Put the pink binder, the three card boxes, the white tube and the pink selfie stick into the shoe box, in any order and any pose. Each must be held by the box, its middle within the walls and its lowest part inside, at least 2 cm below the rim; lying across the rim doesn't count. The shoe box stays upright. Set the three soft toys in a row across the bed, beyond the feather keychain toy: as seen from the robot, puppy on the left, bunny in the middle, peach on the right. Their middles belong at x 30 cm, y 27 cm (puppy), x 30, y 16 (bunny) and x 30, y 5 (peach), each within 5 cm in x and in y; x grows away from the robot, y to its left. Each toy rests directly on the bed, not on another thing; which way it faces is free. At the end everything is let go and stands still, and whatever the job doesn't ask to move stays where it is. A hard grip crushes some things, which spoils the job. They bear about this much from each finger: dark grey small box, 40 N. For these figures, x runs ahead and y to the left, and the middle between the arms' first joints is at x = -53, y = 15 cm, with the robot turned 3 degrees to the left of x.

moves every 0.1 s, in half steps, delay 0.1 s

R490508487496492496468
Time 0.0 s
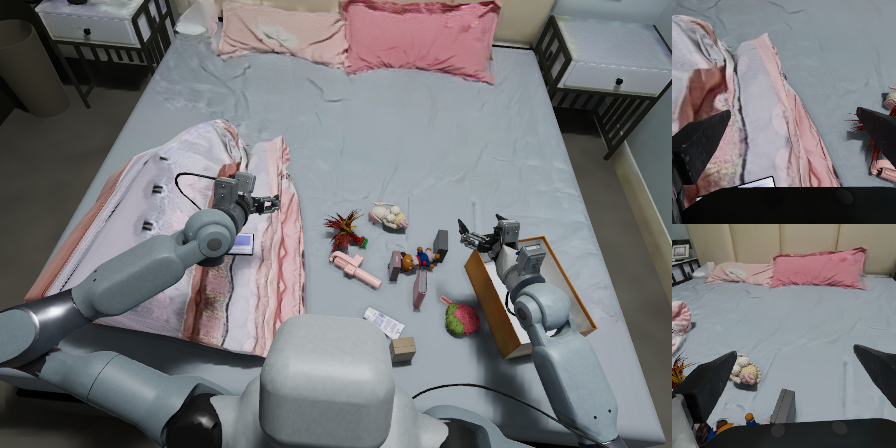C556 R593715401486530594598495517101e634721250 L459708419519556581598499478102e368679308

R483516474493484491468
R477522460488478485476
R472528451484472484493e501472476
R470528447484470484500e507448473
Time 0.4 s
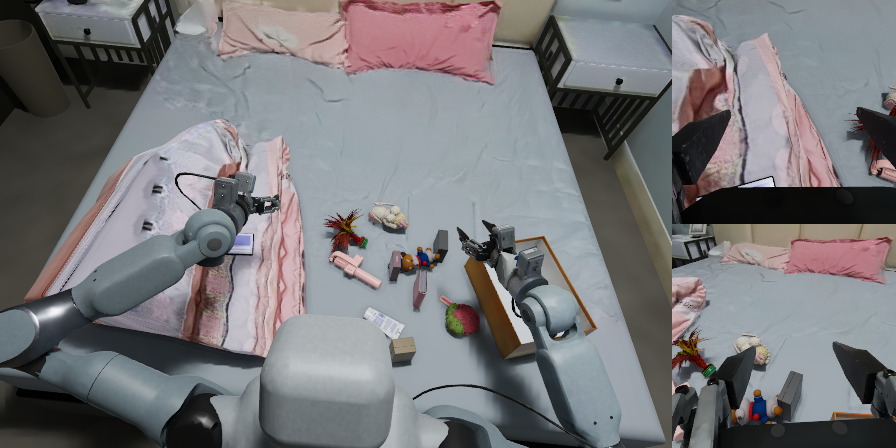C556 R588718395475537590595489531070e634721248 L459708419519556581598499478102e368679308

R472532449484470480500
R470534449484470480500
R470532447484470482500
R470534447484470482500
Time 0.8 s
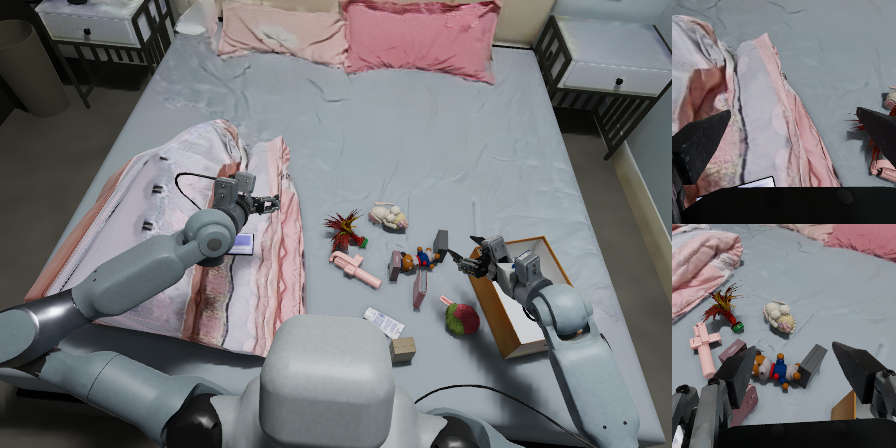C556 R583723385464549579585482550070e635712245 L459708419519556581598499478102e368679308

R470532447484468482500
R468530447484468482500
R470530449484470482500
R468530447484470480500
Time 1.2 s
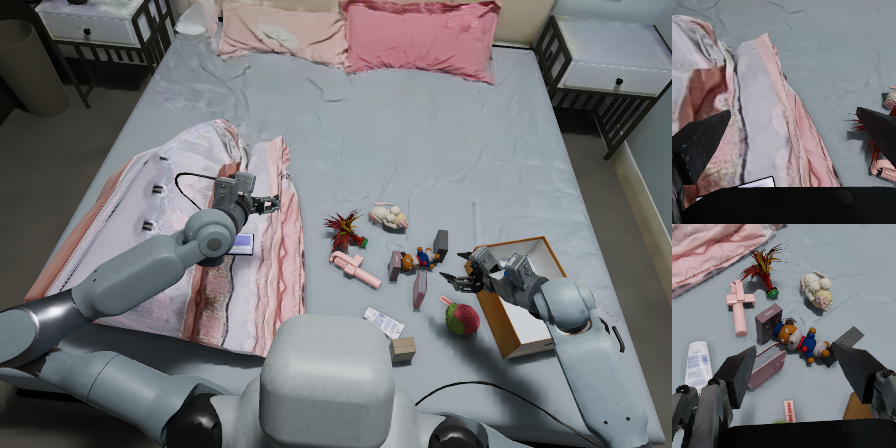C556 R577730374455563563568479570070e636705245 L459708419519556581598499478102e368679308

R466530448484468480500
R464530448484468482500
R464530448484468482500
R466530446484468482500
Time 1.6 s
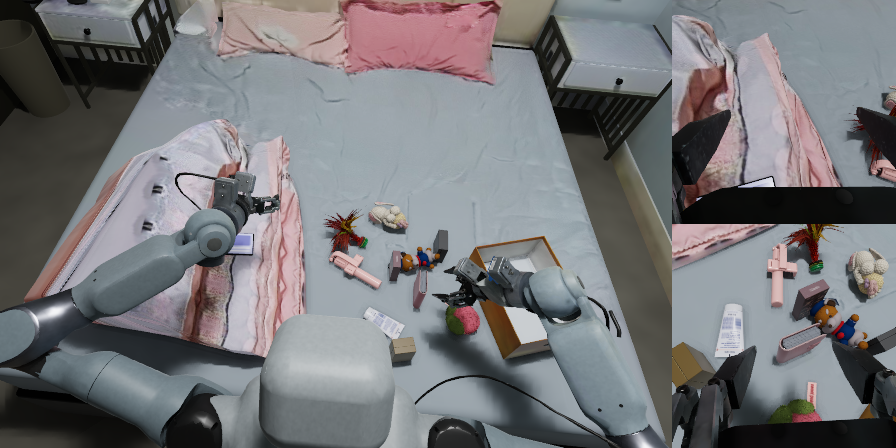C556 R570737362453577542545480587070e638699252 L459708419519556581598499478102e368679308

R463530444484468482500
R464530446484468482500
R461530444482468482500
R461530444482468482500
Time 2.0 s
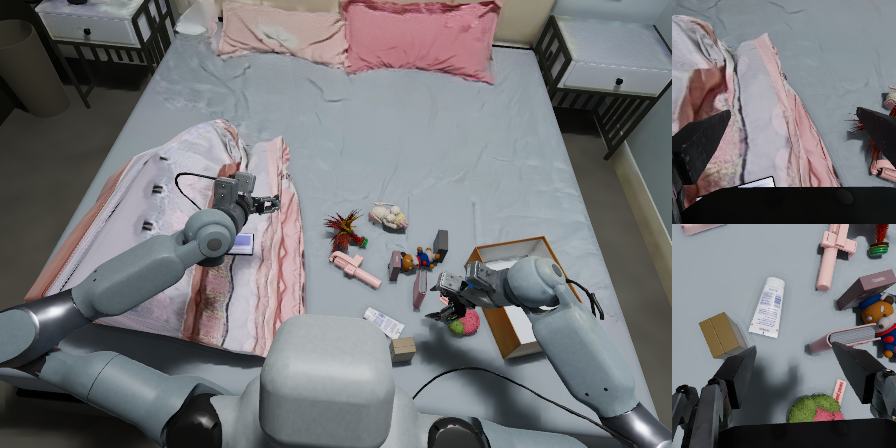C556 R564742353456586525524485596070e639697260 L459708419519556581598499478102e368679308

R464530446484468482500
R478518466490482487500
R483516472493484489500
R482516470491482489500
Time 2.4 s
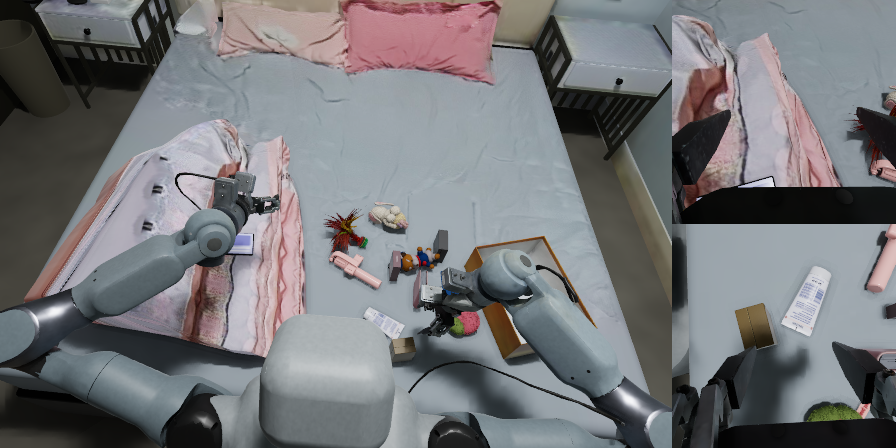C556 R558747343463593506503494600070e639693272 L459708419519556581598499478102e368679308

R478518466491482489500
R485512478493488493500
R488510481495490493500
R490510481495490494500
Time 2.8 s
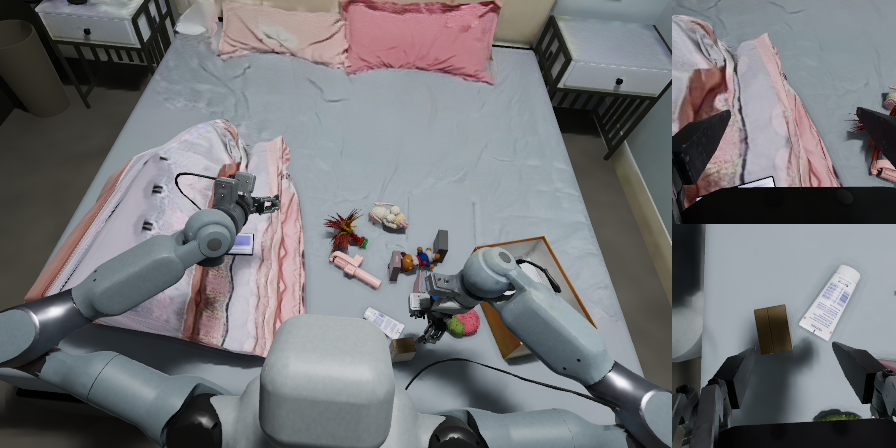C556 R555750338469595498492500600070e639689278 L459708419519556581598499478102e368679308

R492508483495490494500
R492508487495492494500e494470517
R492506487495492494500e492464517
R494506487496492496500
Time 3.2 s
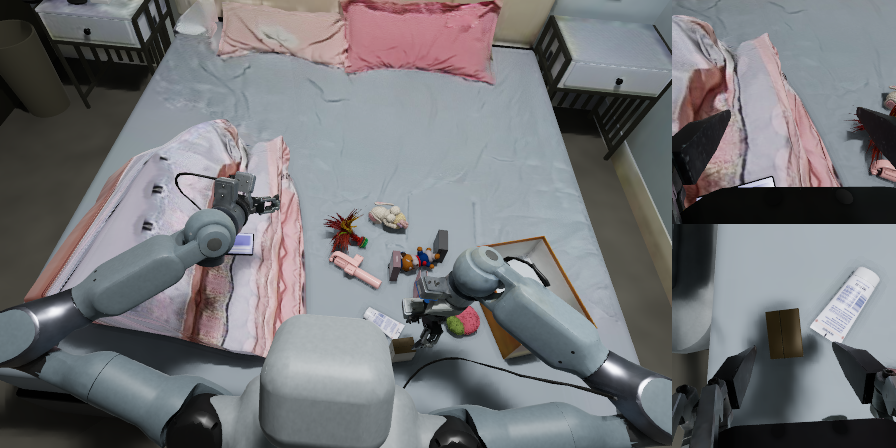C556 R553751336473596493486503599070e638684282 L459708419519556581598499478102e368679308

R492508487498492496500
R495506493
R498502496e494478503
Re496480498
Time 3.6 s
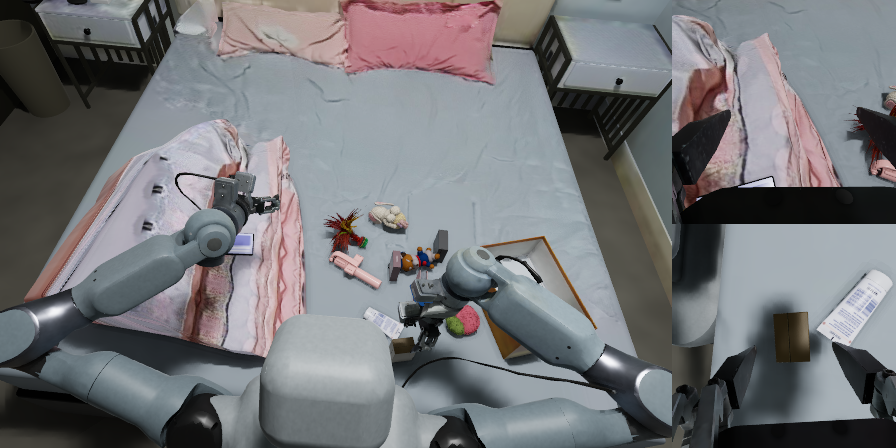C556 R552752334475596490482505598070e637681284 L459708419519556581598499478102e368679308

hold
hold
hold
hold
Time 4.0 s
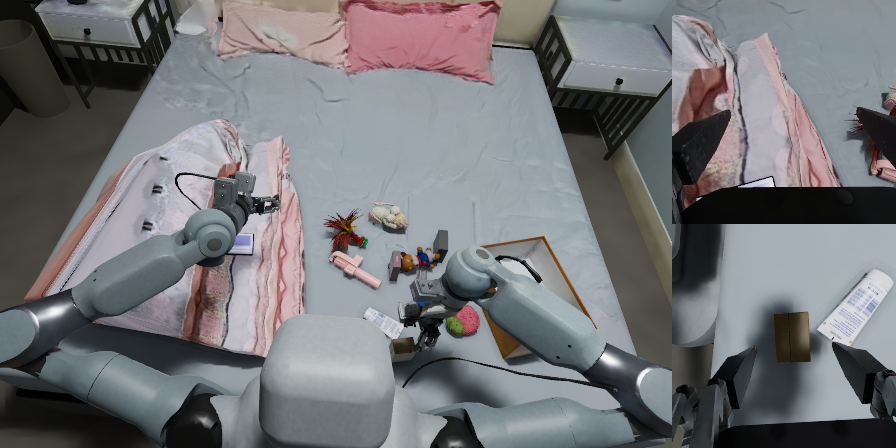C556 R552752334475596490482505598070e636679284 L459708419519556581598499478102e368679308

hold
R500522498
R497544494
R497534490
R497530490e494476505
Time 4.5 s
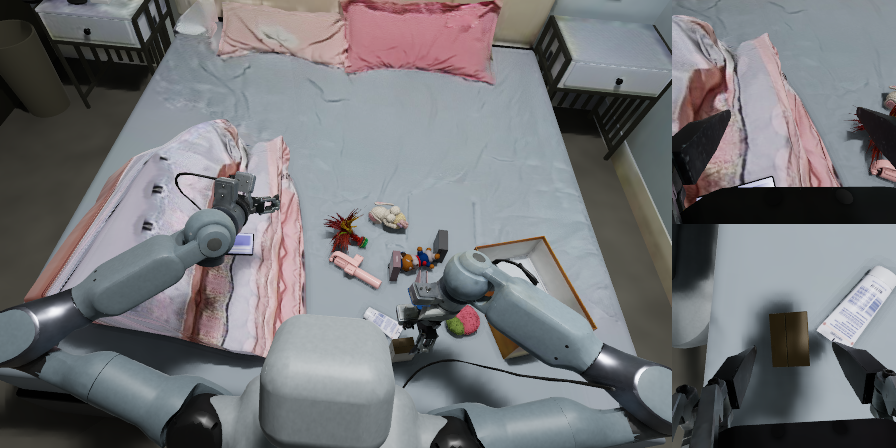C556 R551757334475596491482505598070e636679284 L459708419519556581598499478102e368679308

R496532496e491470507
R499534492
R497526494
R497522494
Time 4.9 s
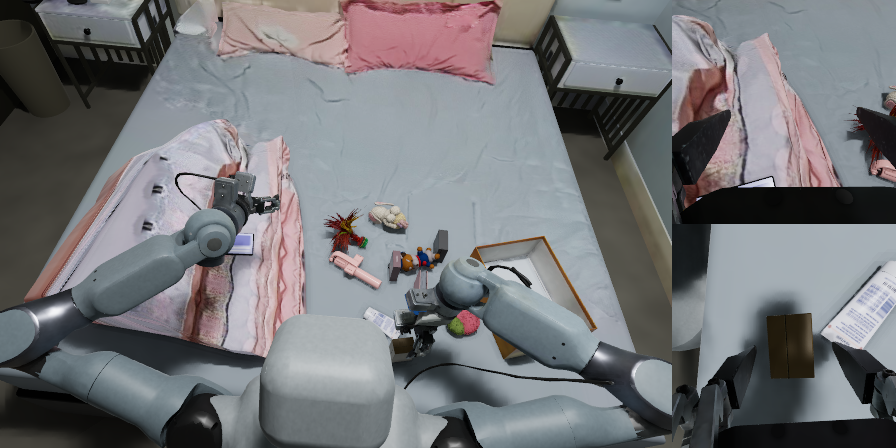C556 R551762333475596491483505598070e635676285 L459708419519556581598499478102e368679308

R500514496e493478507
R499512494e491472507
R500512498
R498516496
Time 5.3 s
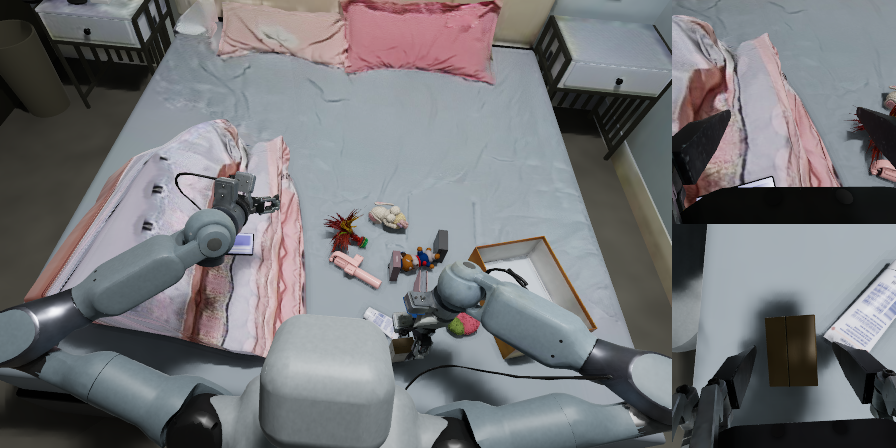C556 R550765333475596491482505598070e634673286 L459708419519556581598499478102e368679308

R498516496
R497514494e493482509
R500506496498498500460e491474507
R502500498498498498460
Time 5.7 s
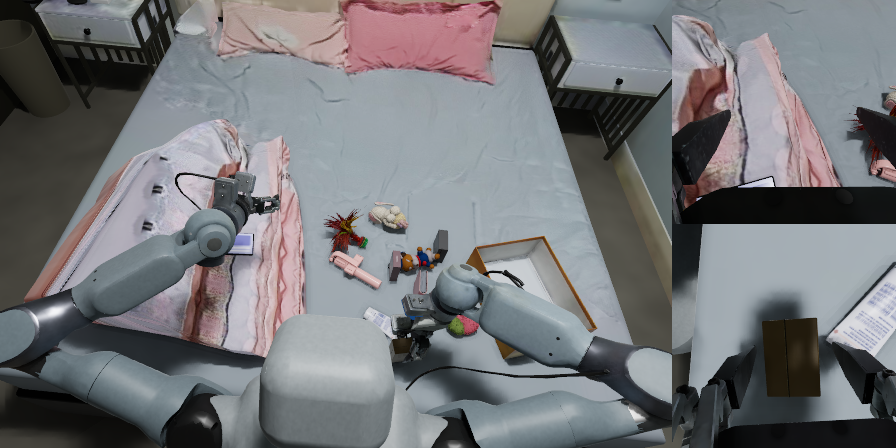C556 R550768333475596490482505598065e634672287 L459708419519556581598499478102e368679308

R502500500500500500460
R502500500500500500460
R500500498500500500460
R500500498500500500460
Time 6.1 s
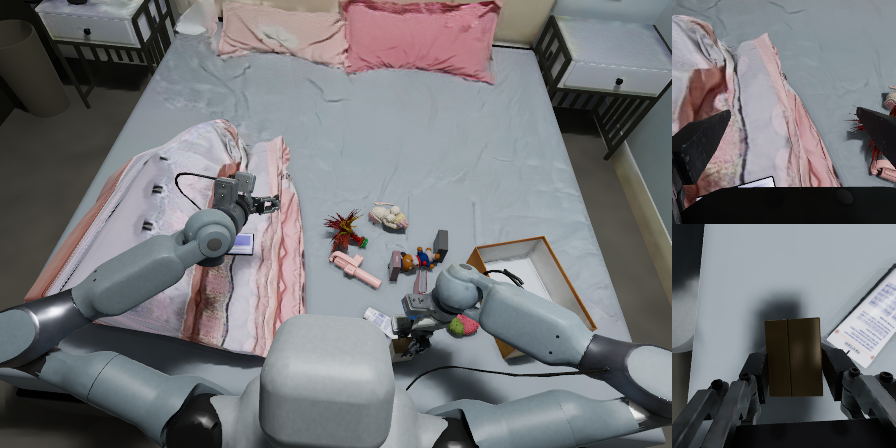C556 R550768333475596490482505598041e633670287 L459708419519556581598499478102e368679308

hold
R502482500
R502466500
R513436507502504500462
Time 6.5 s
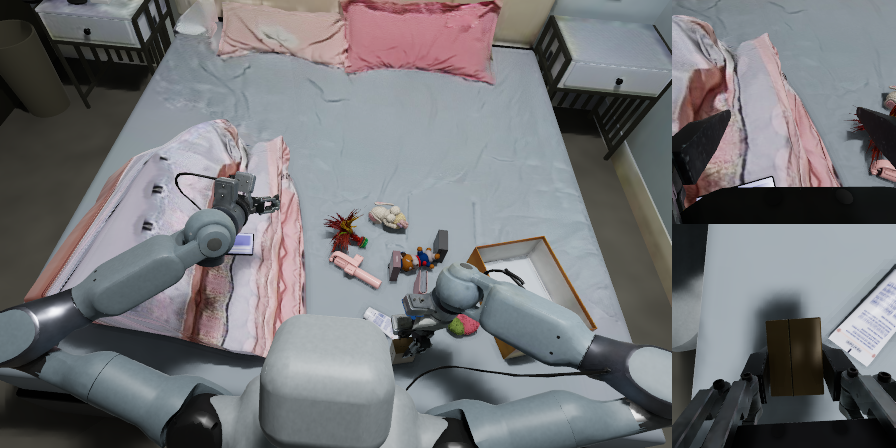C556 R550766332475596489481506598039e633669286 L459708419519556581598499478102e368679308

R526414513502508500462e498472448
R539416522506512501462e499474438
R551430522506516499490
R561430523504518500490
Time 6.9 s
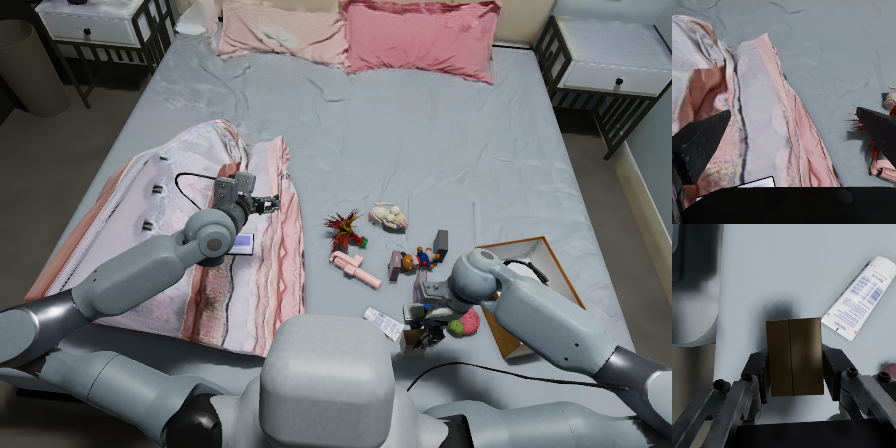C556 R556752333475596491487506599039e633666277 L459708419519556581598499478102e368679308

R569422526504520500490
R563428527506518501490e498494446
R553440522504516502490e491476455
R561454519504516500490
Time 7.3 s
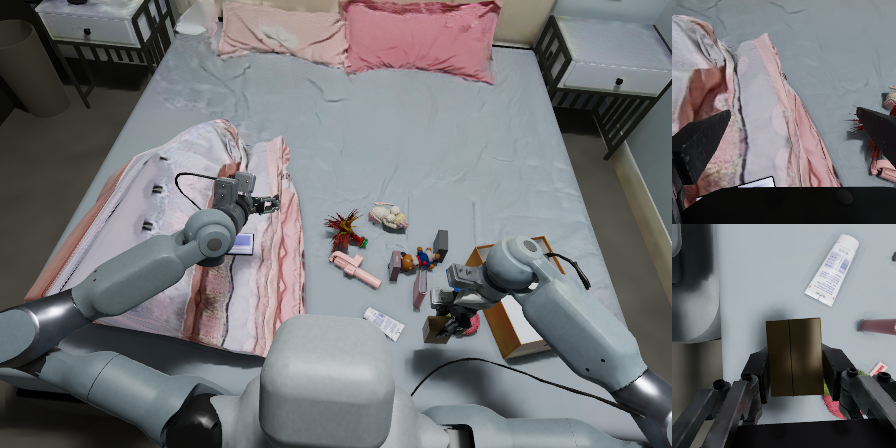C556 R568738336475597496499504600039e634668266 L459708419519556581598499478102e368679308

R565464521504516500490
R569478522504516500490e482466464
R573488522502516500490e482468470
R573494522502514500490
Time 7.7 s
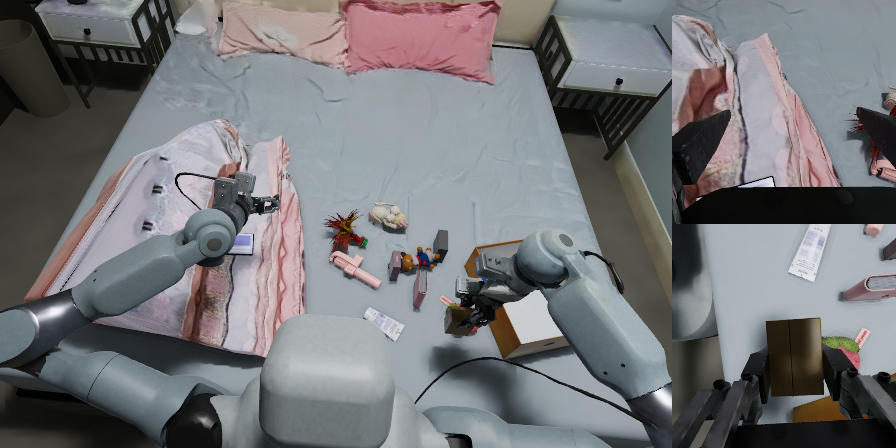C556 R581733340475597500509502600039e632663259 L459708419519556581598499478102e368679308

R573494522502514500490
R573496522502514502490e484470484
R573498522504514502490e476460487
R577498521504516498490
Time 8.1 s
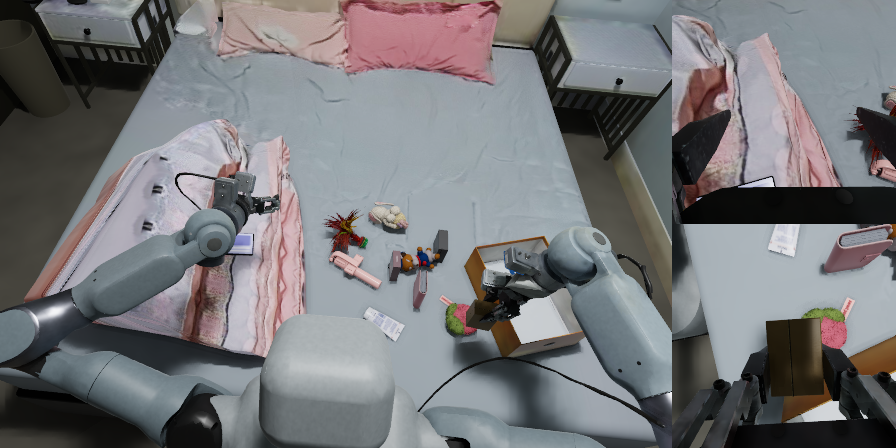C556 R595732343475597504518501598039e629659256 L459708419519556581598499478102e368679308

R575496522502516500490
R573496522502514500490e480466504
R573498522502514500490e475456509
R579500519502516498490
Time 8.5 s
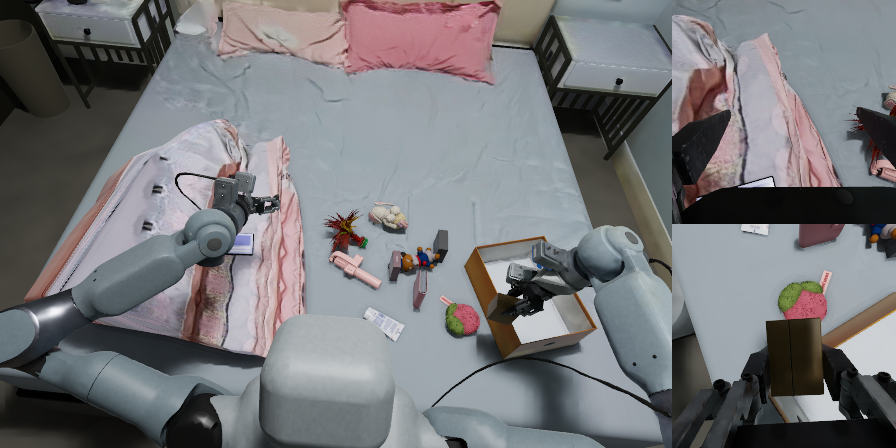C556 R609732347475597508527499596039e627654255 L459708419519556581598499478102e368679308

R577500519502516500490
R573508520504516500490e486474518
R571516520504516500490e483468524
R556540512502518498490
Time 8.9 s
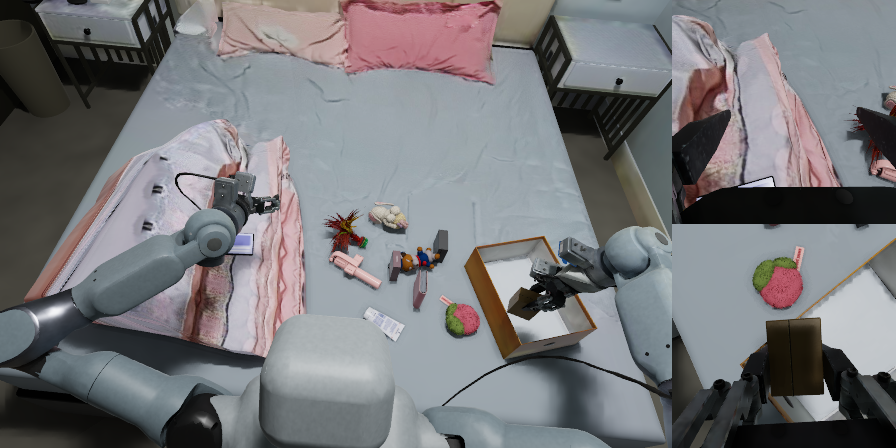C556 R623733351477597512537497593039e624650257 L459708419519556581598499478102e368679308

R535560508502518500490
R512572503500514500490e505506507
R502574500500512500490e503504508
R498574496500508500490
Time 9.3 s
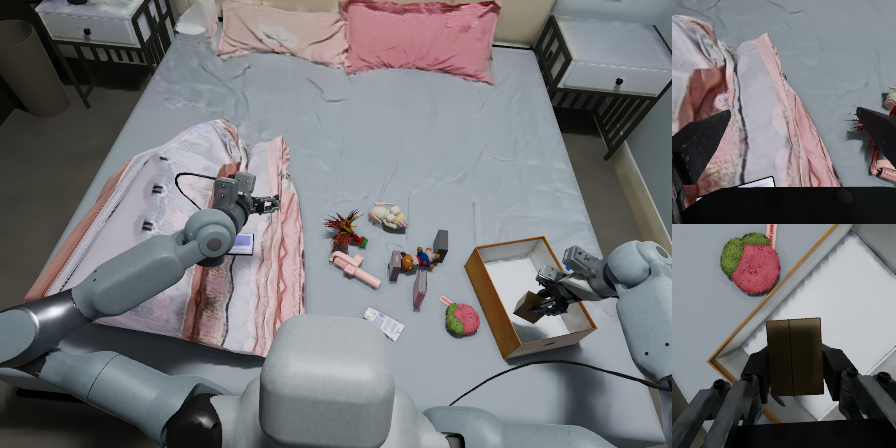C556 R630744353480597516548495588039e625650259 L459708419519556581598499478102e368679308

R496570496500506502490
R496546496
R496536498
R498534502
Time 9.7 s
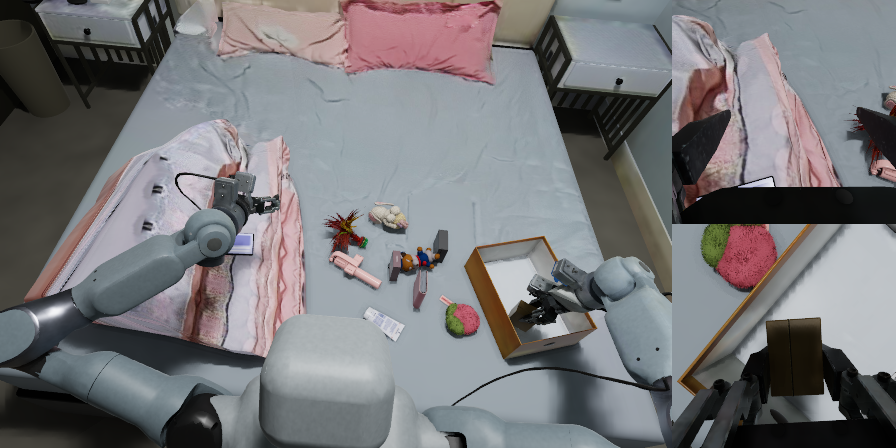C556 R629755352480597517551496586039e627653260 L459708419519556581598499478102e368679308

R496536500
R498530500
R498522500
R498518500
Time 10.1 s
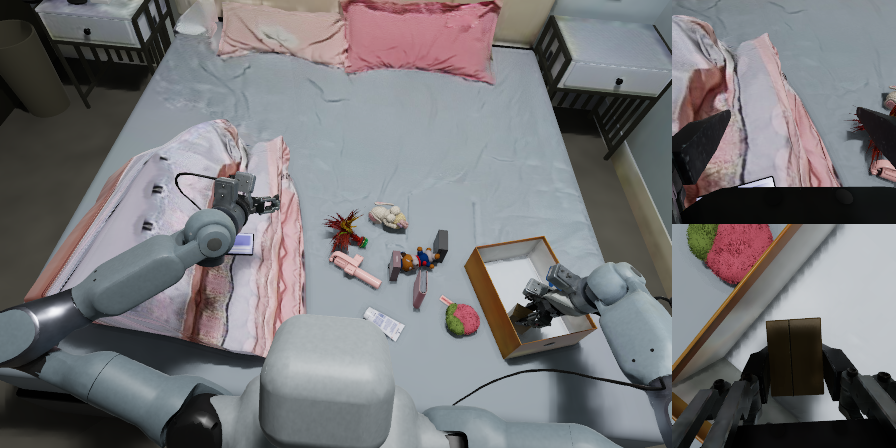C556 R629762352480597517551495586039e628655261 L459708419519556581598499478102e368679308

R498516500
R498516500
R498516500
R498516502
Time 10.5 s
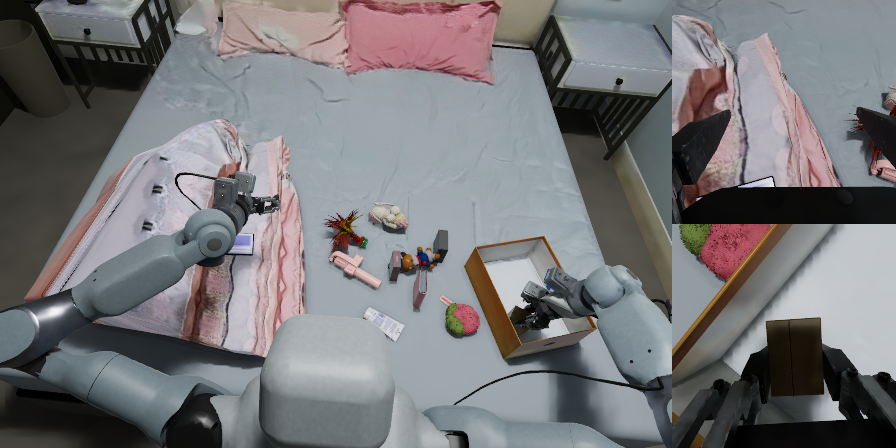C556 R629765352480597517551495586039e629657262 L459708419519556581598499478102e368679308

R498512502
R498504502
R496502502
R496502502
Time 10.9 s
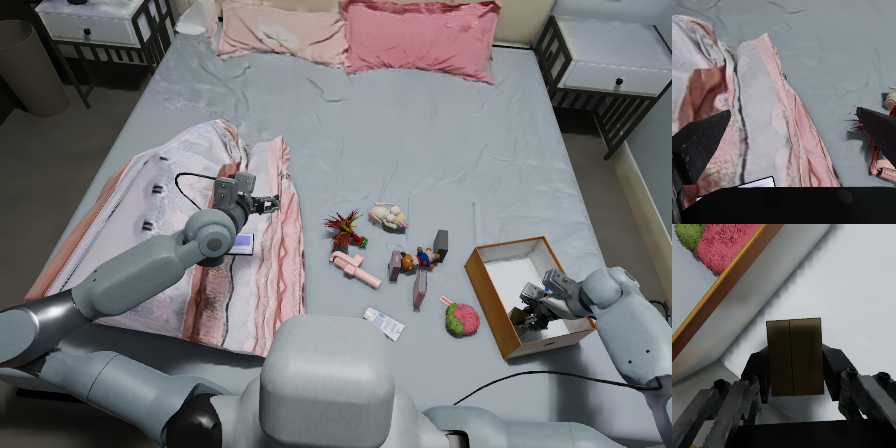C556 R629767352480597517551495586039e629657262 L459708419519556581598499478102e368679308

R496502502
R496502502
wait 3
R498500500500502500517
R498500500500502500517
R498500500500500500516
R500496500500500500506
R500480500
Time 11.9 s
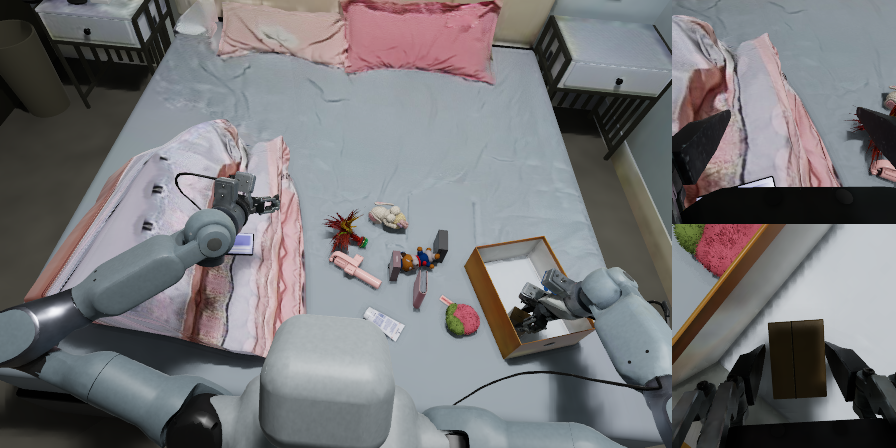C556 R629767352480597517551495586054e629657262 L459708419519556581598499478102e368679308

R500464500
R502434502
R502410504
R493398511
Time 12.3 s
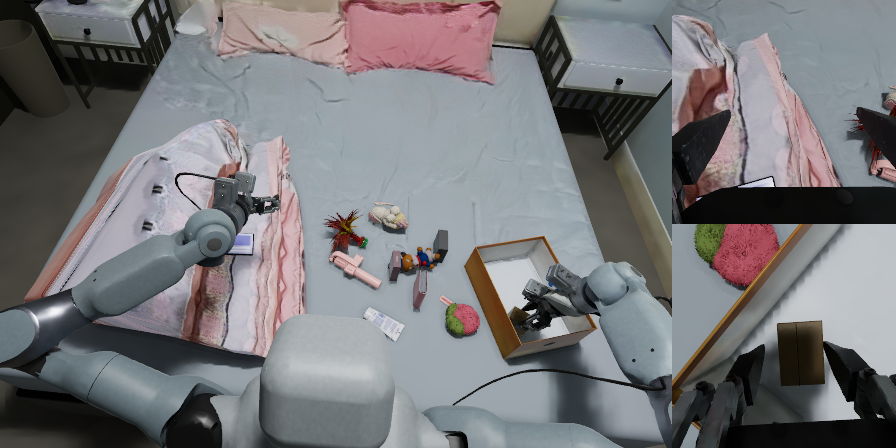C556 R628758351479597516551497586055e627654261 L459708419519556581598499478102e368679308

R480400514
R456434521
R443468527
R428494524e486478520
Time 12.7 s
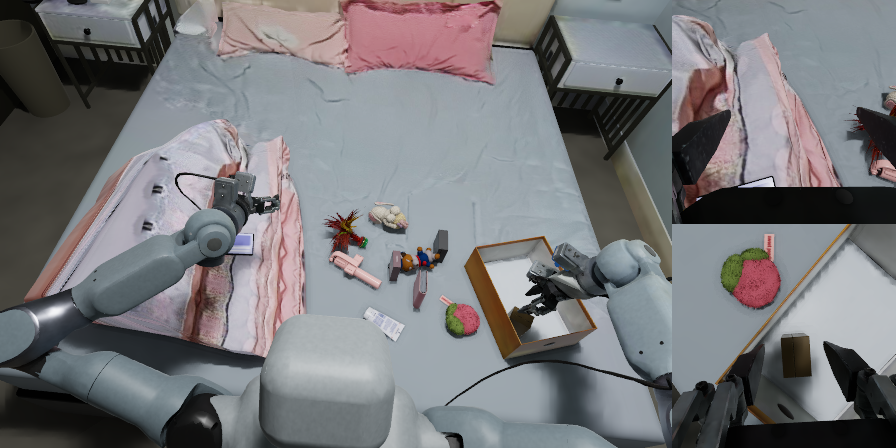C556 R623742355480596517552495585055e623647260 L459708419519556581598499478102e368679308

R428498524e484478522
R430500522
R430502522
R428500522
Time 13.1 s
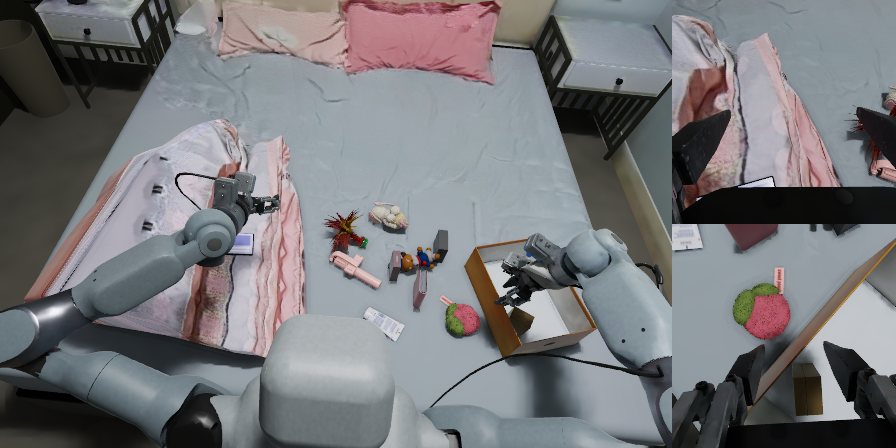C556 R609742360480596517552495585055e620643264 L459708419519556581598499478102e368679308

R428500522e476470535
R428500524e466462540
R432502522
R432502522
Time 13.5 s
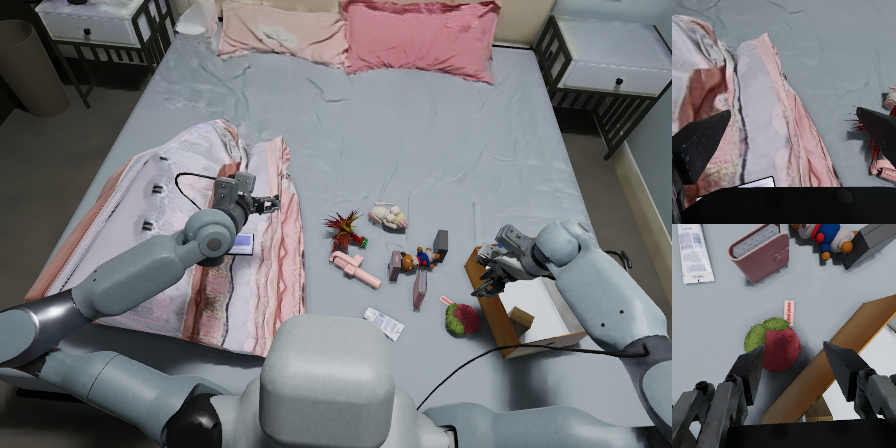C556 R595742365480596518552495585055e616638271 L459708419519556581598499478102e368679308

R430502522e461464543
R428502524e449456546
R434502522
R432502522
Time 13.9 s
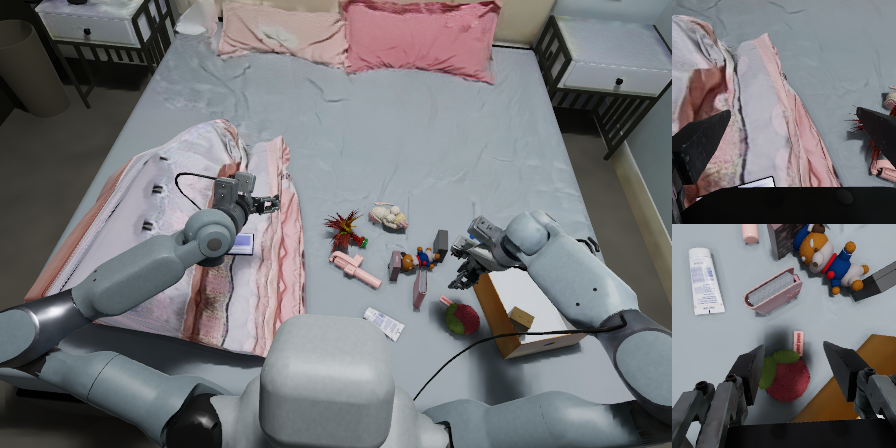C556 R582742370480596518552495585055e610633278 L459708419519556581598499478102e368679308

R430502524e447466544
R430502524e433460546
R436506521
R434510524
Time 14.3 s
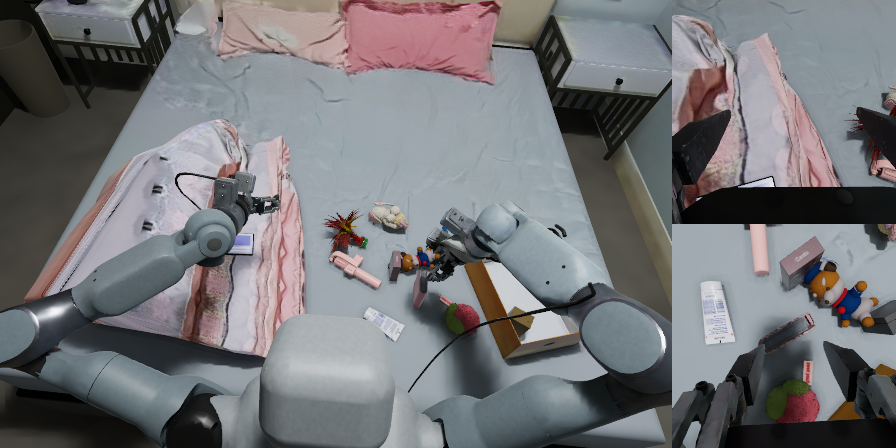C556 R567742375480596517552495585055e600627288 L459708419519556581598499478102e368679308

R432510524e441480545
R434518524e431478548
R440526525
R440530521
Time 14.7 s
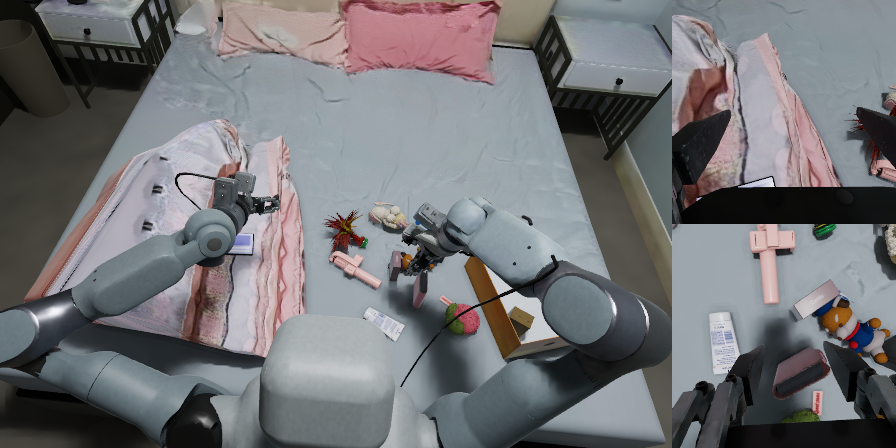C556 R554744380480596517552495585055e589624297 L459708419519556581598499478102e368679308

R438530523
R438532523e449502550
R438534523e449504550
R440534523500496500500
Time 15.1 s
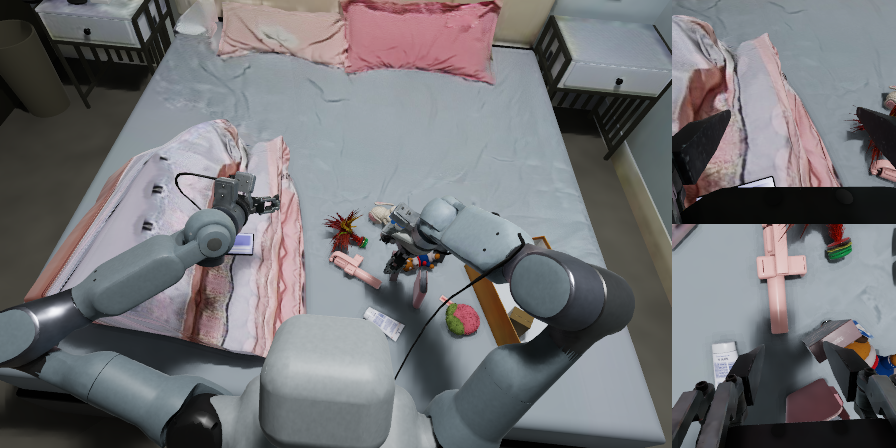C556 R541751384480596517552496585055e582625307 L459708419519556581598499478102e368679308

R446534520
R456530517
R465526514
R479516510
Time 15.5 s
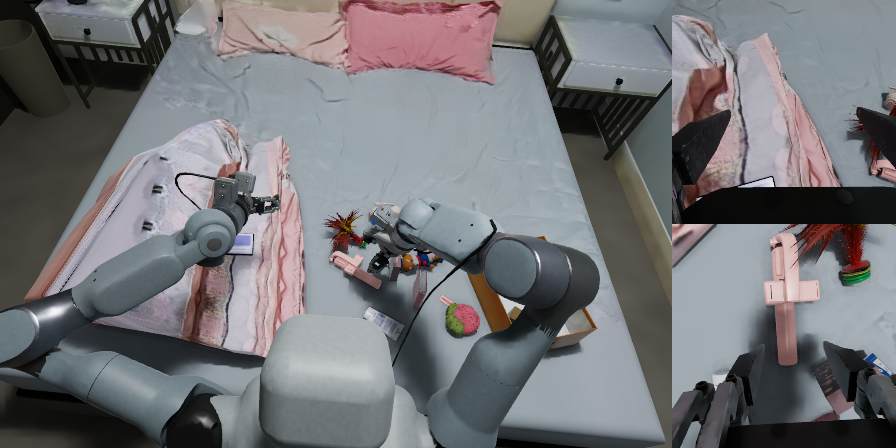C556 R532757388479596517551496586055e576627315 L459708419519556581598499478102e368679308

R485516508
R487516508
R486518504e510516517
R491516505e514516515
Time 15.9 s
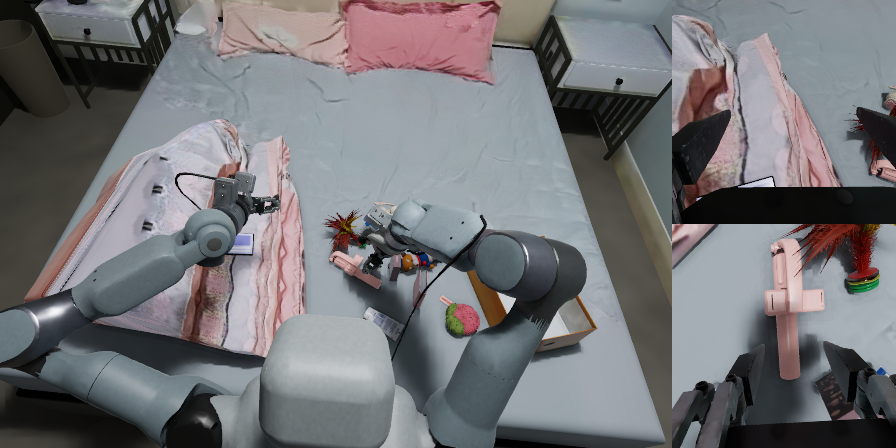C556 R529761389480596517551496586055e574629319 L459708419519556581598499478102e368679308

R491514505
R493512505
R490512503
R490512503
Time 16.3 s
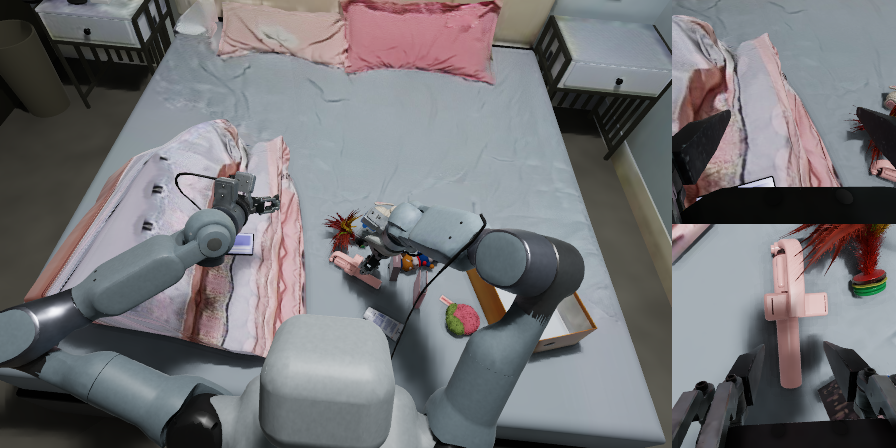C556 R527763390479596517551496586055e576632321 L459708419519556581598499478102e368679308

R494508503
R496502502
hold
hold
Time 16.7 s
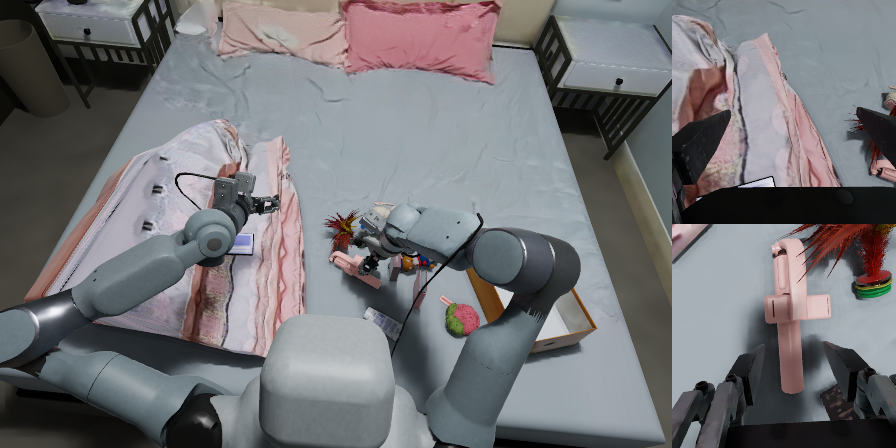C556 R526765390479596517551496586055e575633322 L459708419519556581598499478102e368679308

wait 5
R496522498
R494540497500498498500
R495534493
R496528496e520522516
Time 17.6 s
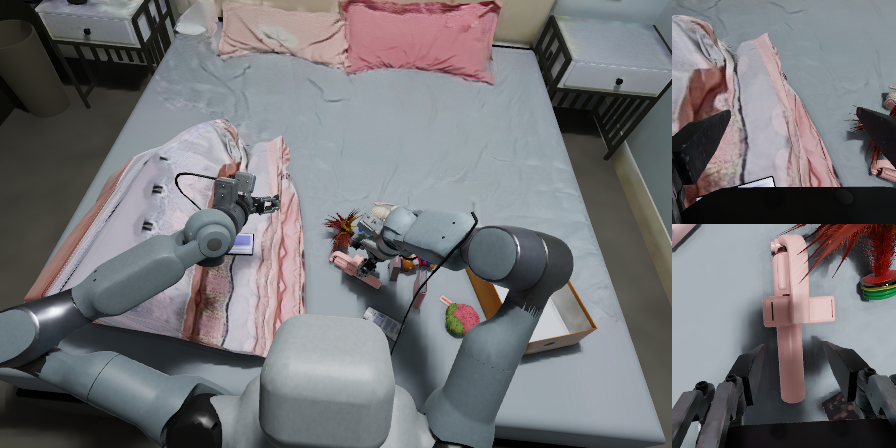C556 R526768391480596517550495586055e574634324 L459708419519556581598499478102e368679308

R496526500e524526517
R494528499
R496520500
R498516502
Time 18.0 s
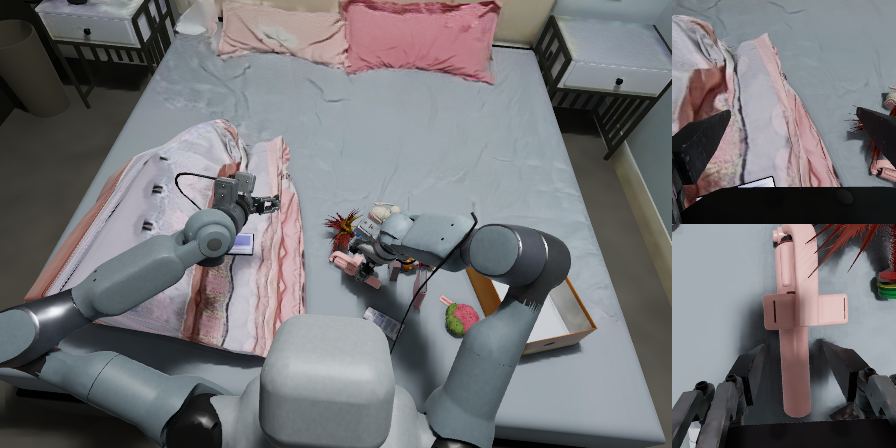C556 R525774390480597516550496587055e577638328 L459708419519556581598499478102e368679308

R498516502
R498516502e513516511
R498510500e517514506
R498508500
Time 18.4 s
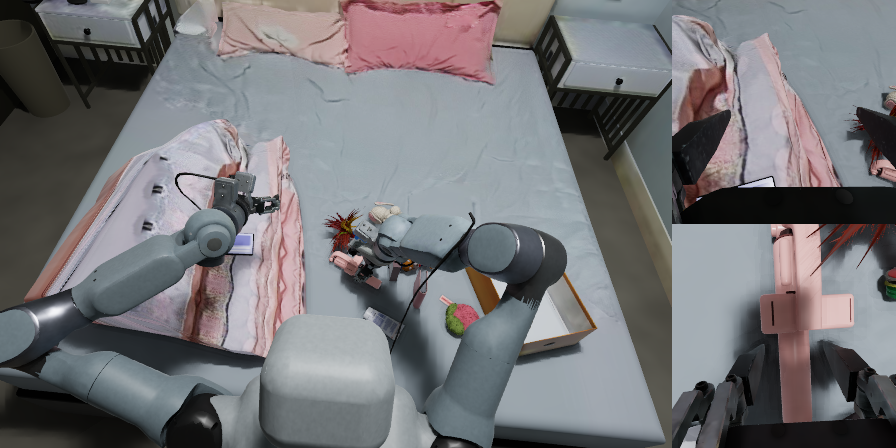C556 R524777390480597516550495587055e577641330 L459708419519556581598499478102e368679308

R498508502
R500506500502500502460
R500500500502498502460
R502500498500498500460
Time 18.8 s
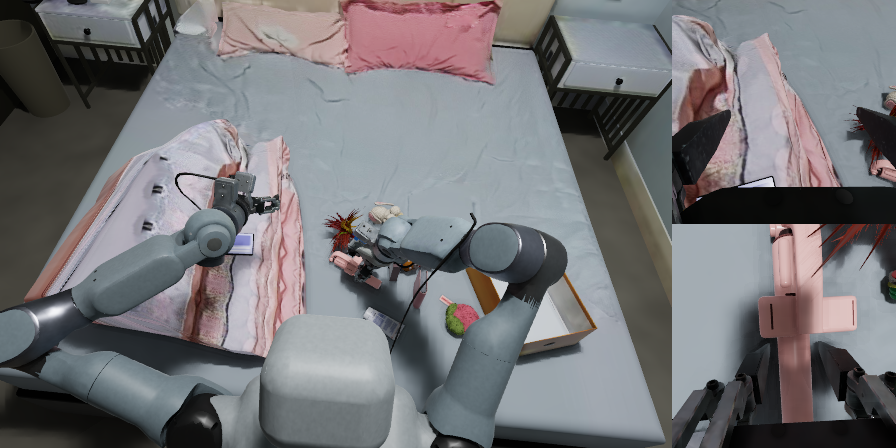C556 R524778391480596517550495587045e578642331 L459708419519556581598499478102e368679308

R502500498498500500474
R502500498498500500475
R502500500500500500475
hold
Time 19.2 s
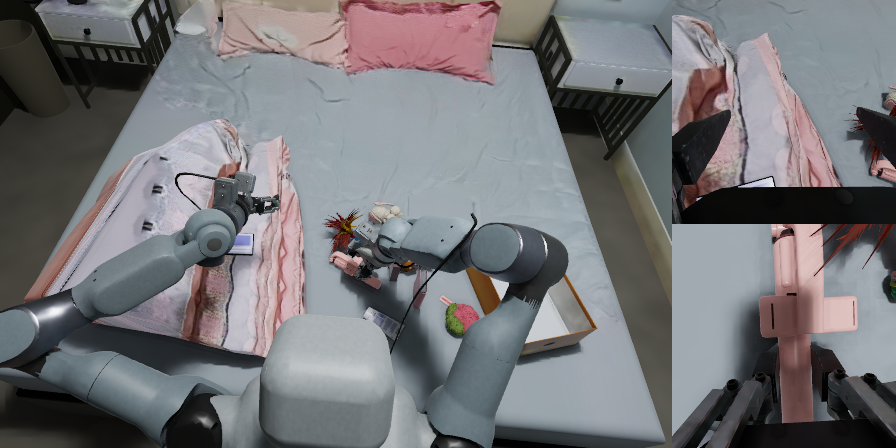C556 R524778391479596517549496587026e579642330 L459708419519556581598499478102e368679308

hold
R502482500
R502464500
R498430502
R496408502
R494396505502496502490
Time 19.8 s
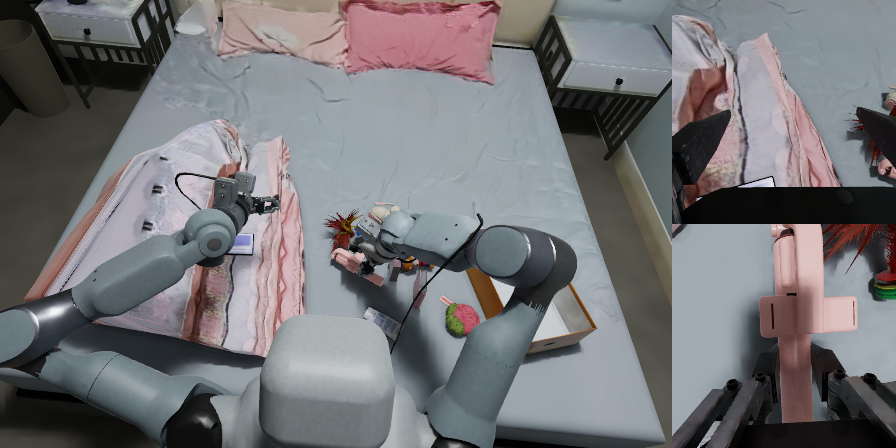C556 R525772390480597516549496587026e579639327 L459708419519556581598499478102e368679308

R498396504
R523408505502496500490e494456444
R545418505502494500490e496460444
R569450504
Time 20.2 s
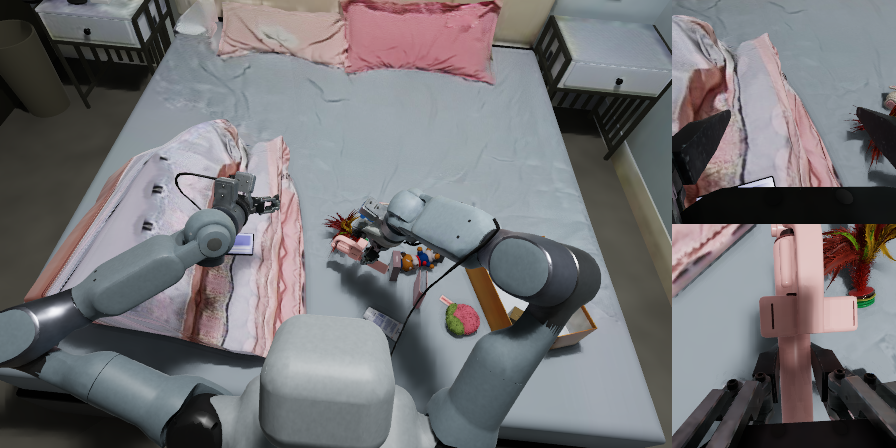C556 R527751389479597515546496589026e580630316 L459708419519556581598499478102e368679308

R573470504502498500490
R572484500
R570482500502498502490e511488473
R570482500e505488473
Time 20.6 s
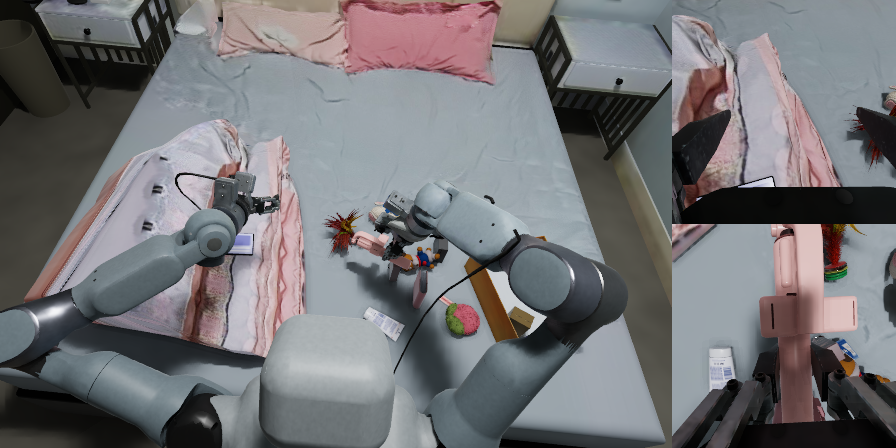C556 R541746389479597515544496590026e584627309 L459708419519556581598499478102e368679308

R574484499500498498490
R572486500
R573486502502498502490
R573488502
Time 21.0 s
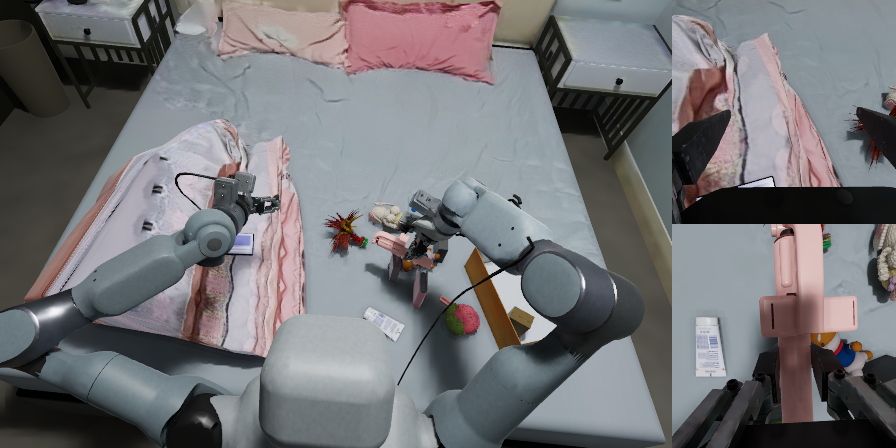C556 R556743388479597514542496591026e587626305 L459708419519556581598499478102e368679308

R572492500500498500490
R574494499
R573494502502498500490
R575494501
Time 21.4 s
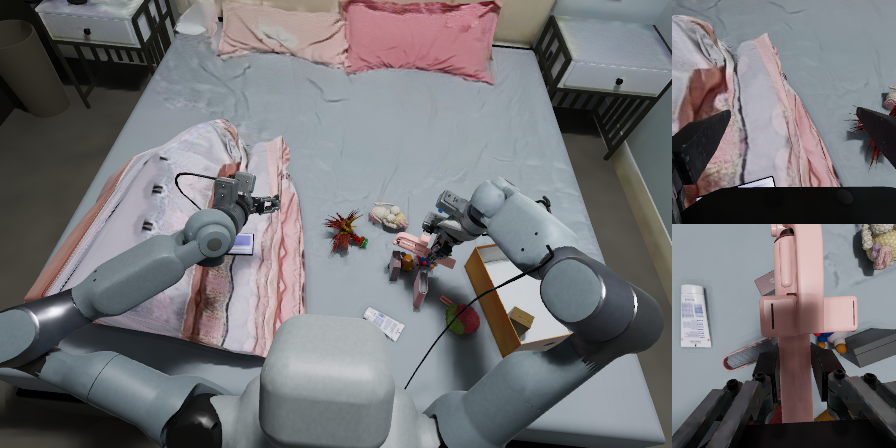C556 R570743388478597514540496592026e593628302 L459708419519556581598499478102e368679308

R574494499500498502490
R574496499
R575498501502498500490
R574498499
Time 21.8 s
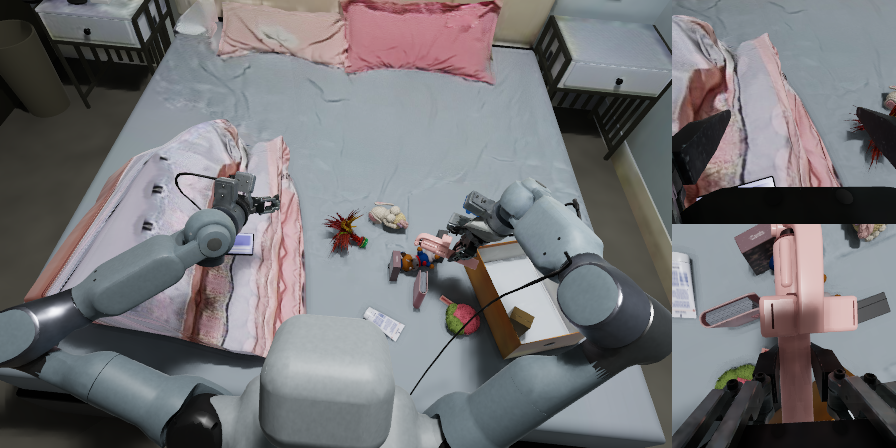C556 R585742387478596514538496592026e599630300 L459708419519556581598499478102e368679308

R574498499500498500490
R574498499e534524494
R576498499500498500490e536526494
R573496502
